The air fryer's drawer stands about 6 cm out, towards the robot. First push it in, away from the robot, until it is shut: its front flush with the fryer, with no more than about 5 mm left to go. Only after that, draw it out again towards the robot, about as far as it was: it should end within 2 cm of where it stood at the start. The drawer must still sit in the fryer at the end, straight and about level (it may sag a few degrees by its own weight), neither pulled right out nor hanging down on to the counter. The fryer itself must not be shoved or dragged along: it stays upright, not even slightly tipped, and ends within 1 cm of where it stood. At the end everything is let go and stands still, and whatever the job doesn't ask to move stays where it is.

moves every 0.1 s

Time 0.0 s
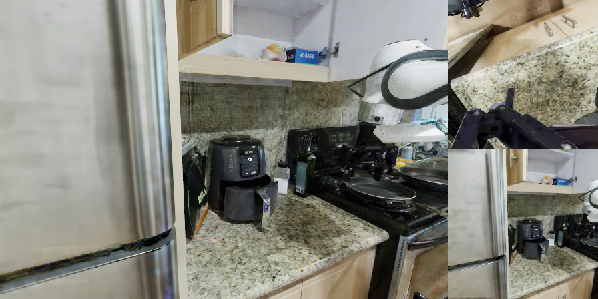C513 R596556390500599513400501493088e653487274

R488503508502498500500
R475506516504496501500
R475506516504496501500
R468509518503496501500
R463510521504496501500
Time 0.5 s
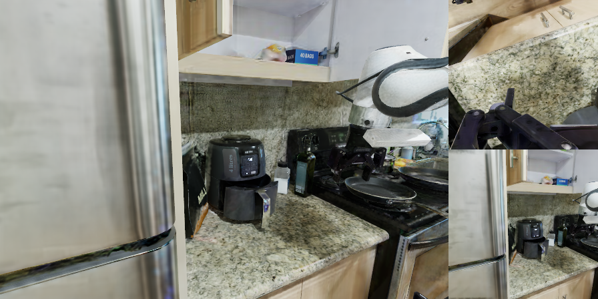C513 R590558395499598518401501489088e651484278

R458509524504495502500
R454510525504495502500
R453511526504495502500
R453511526504495502500
R453512527504495502500
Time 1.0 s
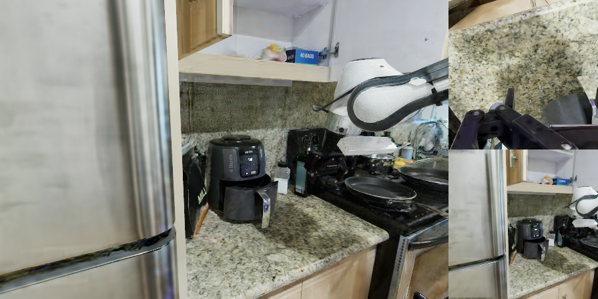C513 R576561404495597525402500482088e645477289

R454512528505495502500
R456512528505495502500
R457513530506495501500
R459513531506495500500
R460513532506495500500
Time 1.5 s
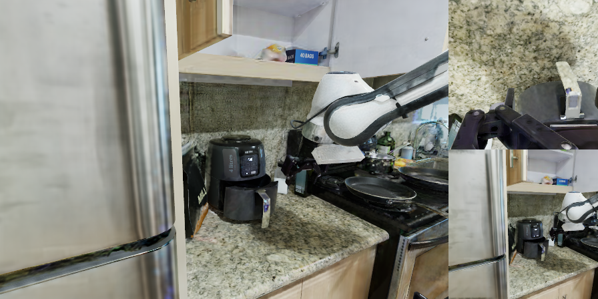C513 R560566412490595530403498474088e638472302

R463513531506496500500
R467512529505496500500
R471511525505497500500
R476509521504498500500
R483505516503499500500
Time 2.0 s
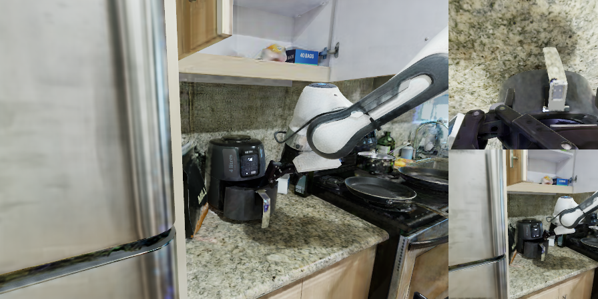C513 R549571419488593535405499469088e631470314

R486503514503499500500
R489501513503499500500
R490501512503499500500
R491502511503499500500
R492502511
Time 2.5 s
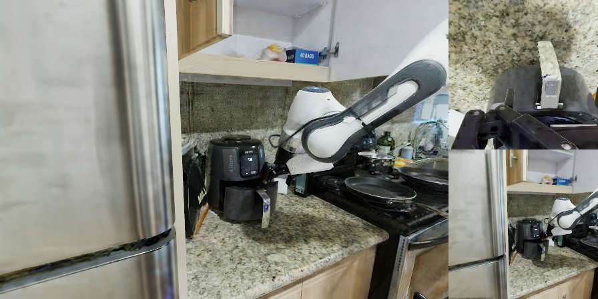C513 R545573422487592536406499467088e628470318

R492502511
R492502510503500500500
R494500509
R496500507
R498498506
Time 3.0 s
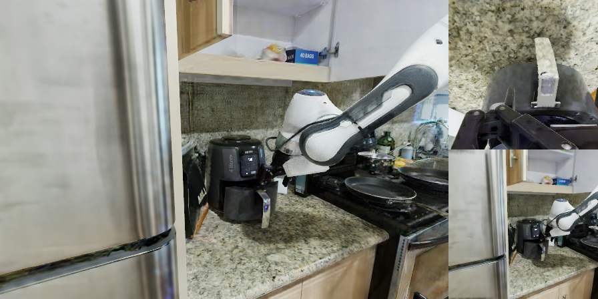C513 R543574423486592537406499466088e627470321

R499497506
R500497505
R500497505
R500498504
R500499503
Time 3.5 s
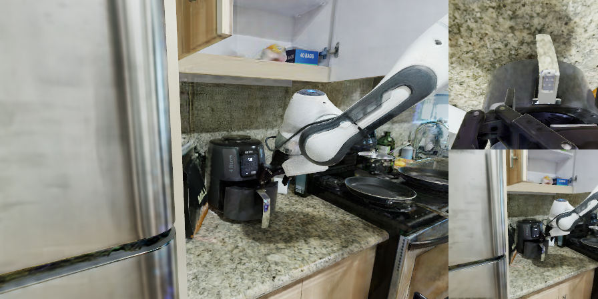C513 R542574425487591538406500467088e627470322

hold
hold
hold
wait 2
R498512503
R495524507
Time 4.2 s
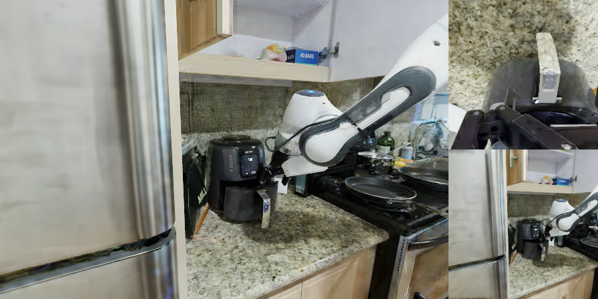C513 R542574425487591539406501467088e626470323

R493535511
R492539512
R492537512
R492527510
R492521509
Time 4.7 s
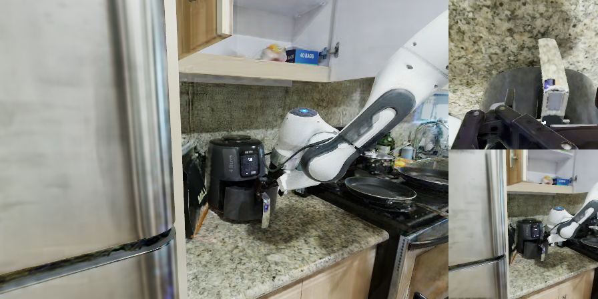C513 R541587429487591539406501467088e623471335

R493516508
R495514507
R496512505
R497511505
R498508503
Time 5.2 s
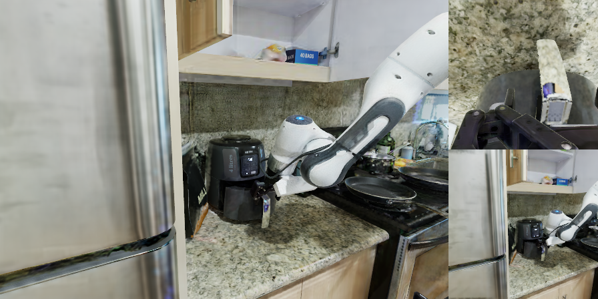C513 R539591431487591539406500467088e622473342

R499508504
R499508504
R500508504
R500506504500499500460
R501504503500499500460
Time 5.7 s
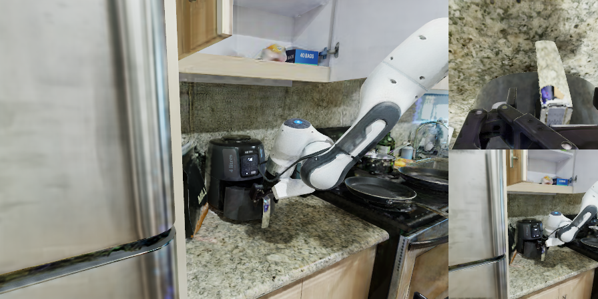C513 R538594432486591538406500466079e622473345

R502502503500500500460
R503501502500500500460
R503500502500500500460
R503501502500500500460
R503501501500500499460
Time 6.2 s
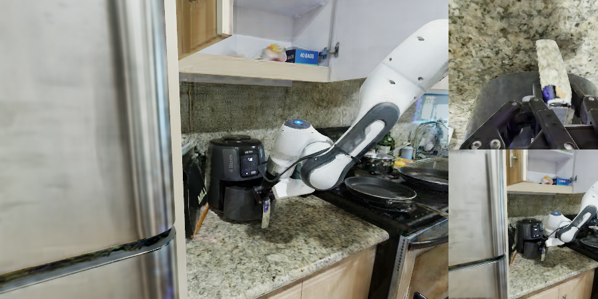C513 R538594432486591538406500467033e622474345

R502501500500499499466
R501501499500499499468
R501501499500499499468
R501501499500499499468
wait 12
R501497501499499499490
R501494502497498498490
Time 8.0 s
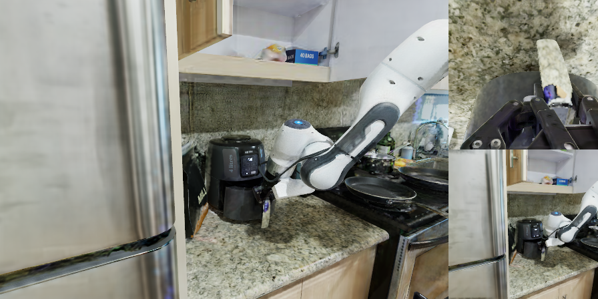C513 R538594432486591538406500467032e622474345

R501490504496497498490
R501487505495497498490
R501487508496497498490
R500488509497497498490
R500488511497496498490
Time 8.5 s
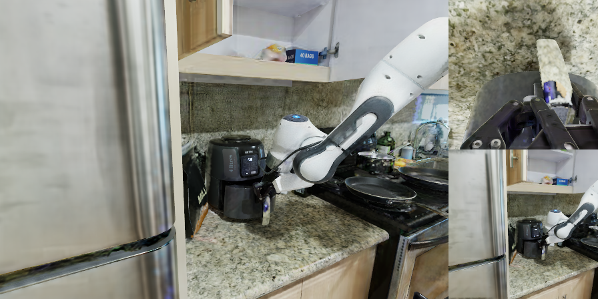C513 R539592435486593534407500463032e622474346

R500490512497496498490
R500491511497496498490
R498494511497497499490
R496496512497498499490
R494495513497498500490
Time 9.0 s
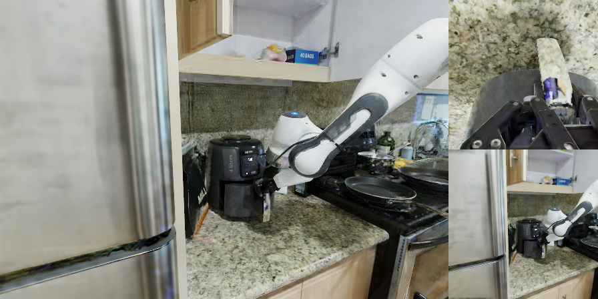C513 R539590439486594533409501459032e622474347

R494495514498498500490
R494495515
R494495511
R493494511
R493494512
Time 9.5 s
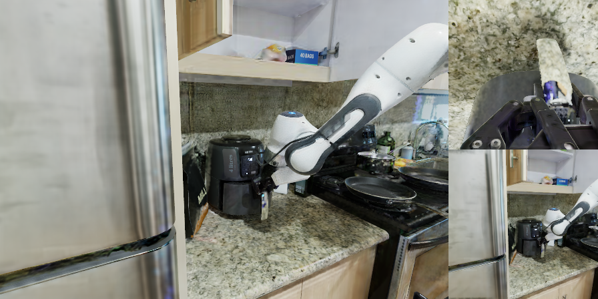C513 R538591442486594532409500458032e622475351

R492494514
R492495516
R491495517
R492495515
R492495515
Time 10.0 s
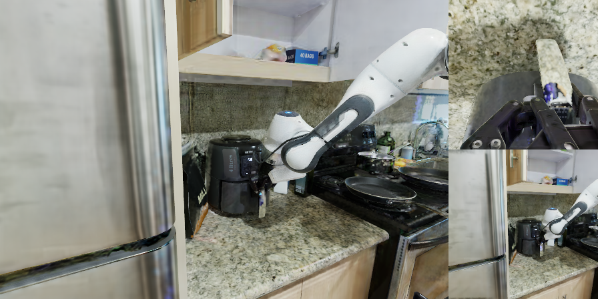C513 R536591446485594531409499458032e622477354

R492495515
R492496516
R493496513
R493496513
R493496512
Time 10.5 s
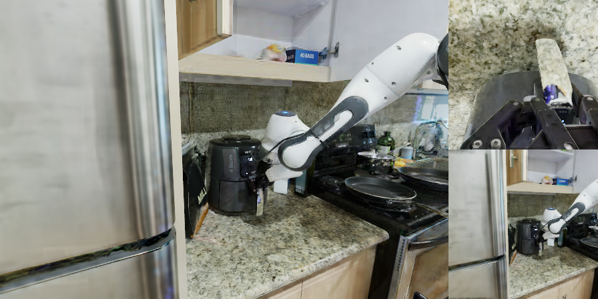C513 R534591450485594531409499458032e621478358

R493496513
R493496513
R492496514
R490496515
R489496514
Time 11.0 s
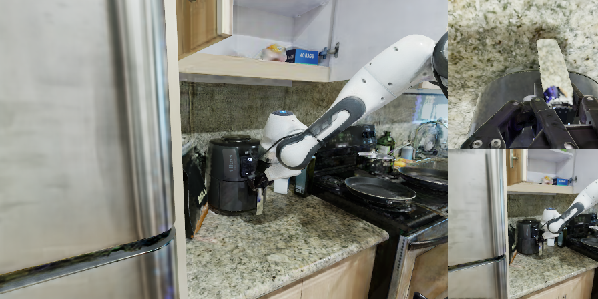C513 R535591452487594531409501458032e621479359

R489496512
R488496510
R488496510
R488496511
R488496511
R488496510
R488496511
R494496499
R499497487
R503497475
R507497466500501501490
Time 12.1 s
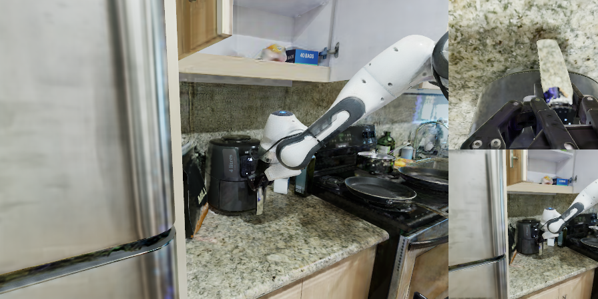C513 R535591451486594531409501458032e621479359

R509496462
R510497459499503500490
R510497460499504500490
R510497463499504500490
R510497467499503500490
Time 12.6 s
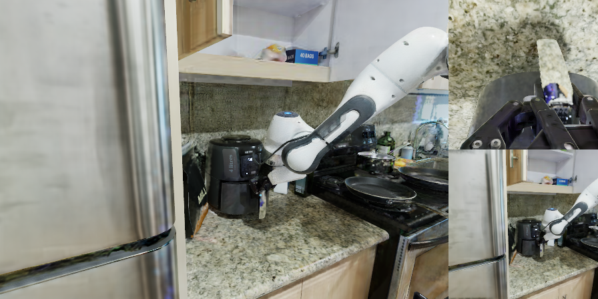C513 R536591444486594532409501459032e621476353

R509497470499503500490
R508497474499503500490
R508497475499503500490
R507497476499503500490
R508497476499503500490
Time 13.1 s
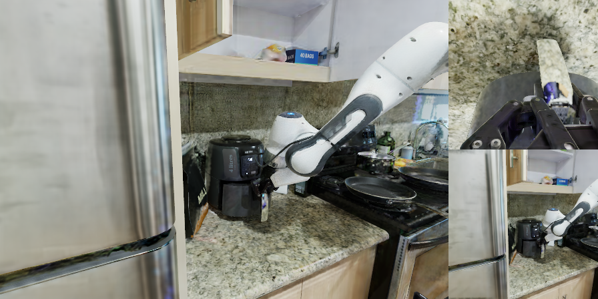C513 R538591440487594532408501460032e622475349

R507497478
R506497480
R505496483
R504496484
R504496485
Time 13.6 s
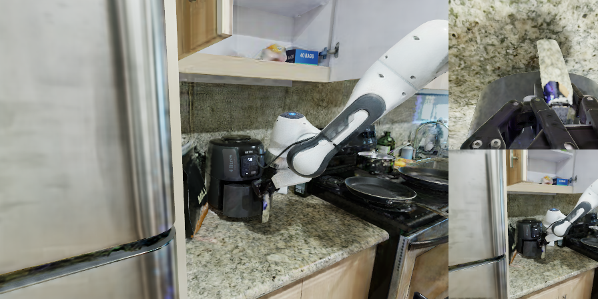C513 R538591438487594532408501460032e622474348

R504496485
R504496487
R503497490
R502497495
R501498500
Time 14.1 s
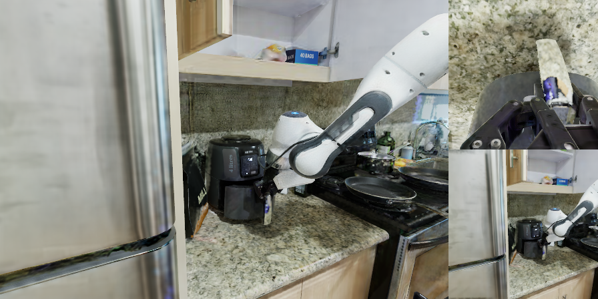C513 R539591434487594531407500462032e622473344

R500499503
R499499504
R499499504
R499499504
R499499504
R499499504
R499499504
R499499504
R499499504
R499499504
R499499504
R499499504
R499500504
R499500503
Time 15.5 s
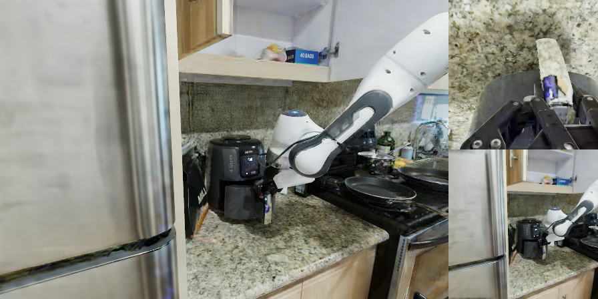C513 R539590434488594531407500462032e622473344

R499501502
R500502501
R500502501
hold
hold
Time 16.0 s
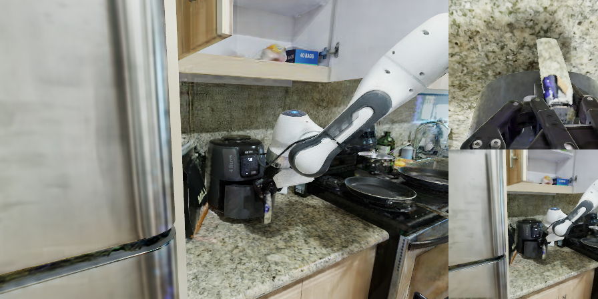C513 R539590435488594531407500462032e622473344

R501506497502499501490
R502510495504500502490
R502512494505500503490
R502513491505500504490
R502511490503500503521
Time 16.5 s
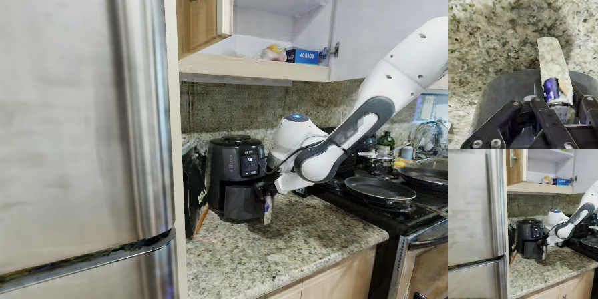C513 R540592435487592536408502461032e622473345

R501509490502501503521
R501507490500501502521
R500507490500501502515
R500507489499501502505
R500507489
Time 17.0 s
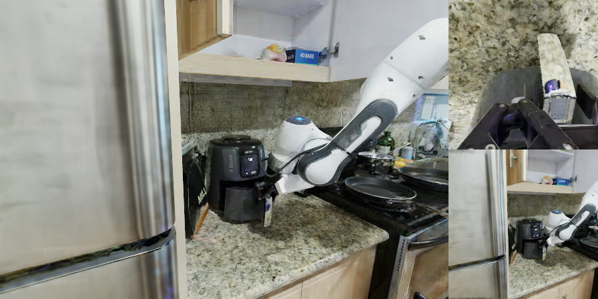C513 R540592435486592538408501462053e622473345

R501506489
R501504492
R501501495
R501499498
R501497500
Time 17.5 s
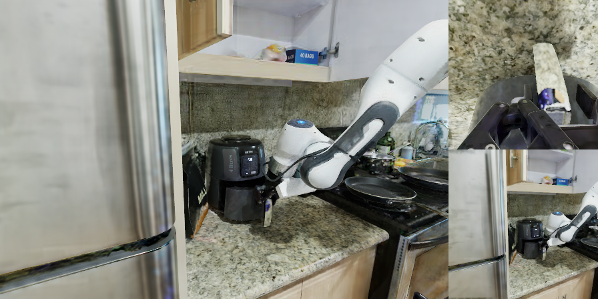C513 R540594433485592536408500462053e622473345

R501497500
R502491498501500500534
R503486496501500500534
R506471489500500499531
R508458482500499499522
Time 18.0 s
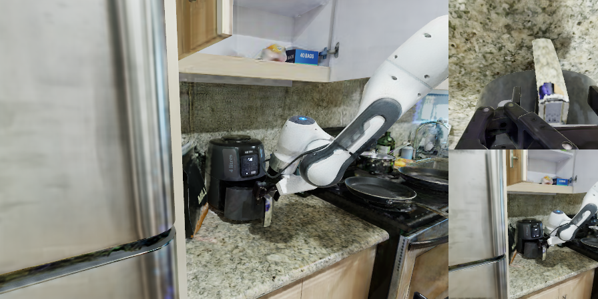C513 R540590433483591537407498463080e623472341

R511447476500499498512
R514442471500499497500
R514457475500498497500
R512475482500498497500
R511493489499498497500
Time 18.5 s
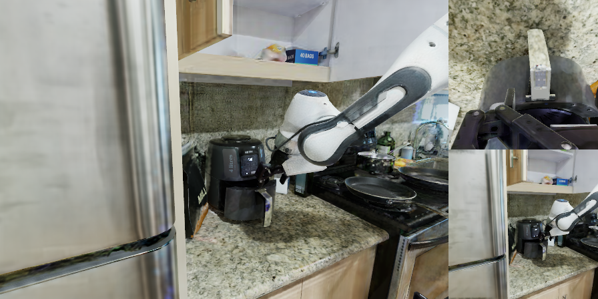C513 R541573426483590539407499463088e626470323

R508504494498499497500
R505507496497498498500
R503506497497498498500
R501504498498498499500
R499502499
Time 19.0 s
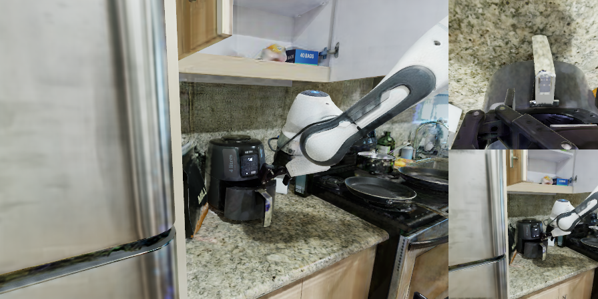C513 R544574425485591538407500462088e627470321

R498501499
R498501500
R498500500
R498500500
R498500500
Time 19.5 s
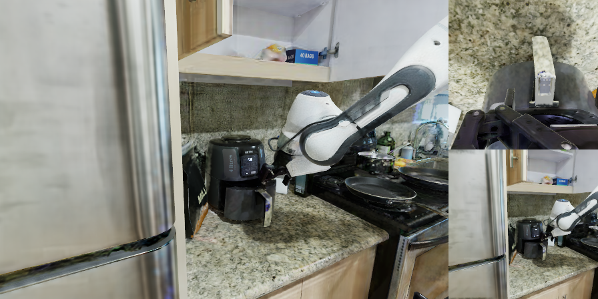C513 R544574425485591537408500462088e627470321

R498500500
R498500500
R498500500
R498500500
R498499501
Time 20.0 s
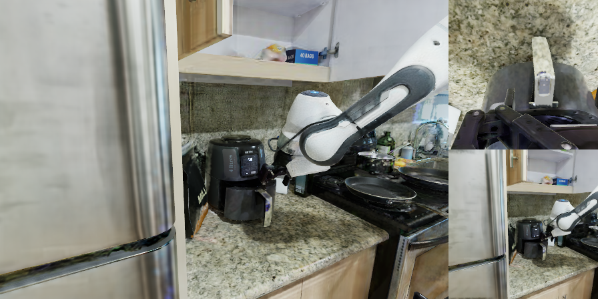C513 R544574425484592537408500461088e627470321

R498499501
R498499501
hold
hold
hold
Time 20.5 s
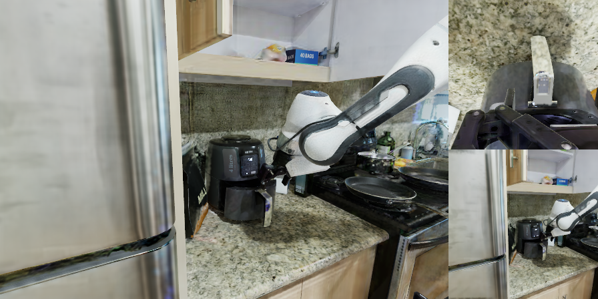C513 R543574425484591537408500461088e627470321

hold
hold
hold
hold
hold
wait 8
done
